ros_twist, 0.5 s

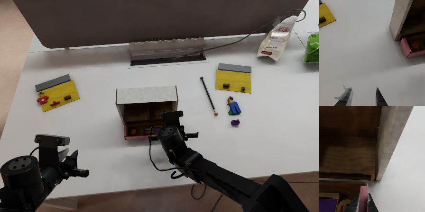R 485 -61 45, 82 1 -57, 1 -100 0, 9. L 363 247 171, 77 -17 -62, -21 -98 0, 25. Camera 164 0 748, 51 -3 -86, -6 -100 0

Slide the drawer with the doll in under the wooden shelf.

right_twist: {linear: {x: 0.037, y: 0.005, z: -0.002}, angular: {x: 0.00, y: 0.00, z: -0.01}}
right_gripper: {position: 0.000}
left_twist: {linear: {x: 0.000, y: 0.000, z: 0.000}, angular: {x: 0.00, y: 0.00, z: 0.00}}
left_gripper: {position: 0.026}
